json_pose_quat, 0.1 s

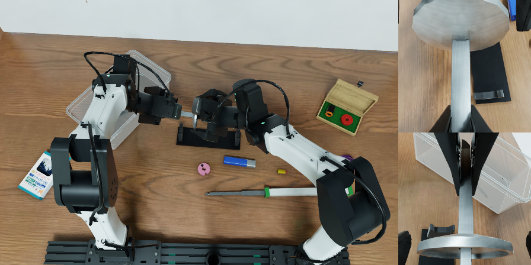R 368 65 176, 30 81 -50, 93 -13 35, 92. L 383 138 155, 16 -68 -72, -93 13 -33, 14. Camera -23 57 933, 41 0 -91, 4 -100 2
{"right": {"position": [0.368, 0.065, 0.176], "rotation": [0.197, -0.594, -0.629, -0.462], "gripper": 0.092}, "left": {"position": [0.383, 0.138, 0.155], "rotation": [0.153, 0.563, -0.736, 0.342], "gripper": 0.014}}

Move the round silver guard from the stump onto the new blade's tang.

{"right": {"position": [0.372, 0.063, 0.160], "rotation": [0.191, -0.606, -0.628, -0.449]}, "left": {"position": [0.383, 0.138, 0.156], "rotation": [0.152, 0.563, -0.736, 0.343], "gripper": 0.000}}
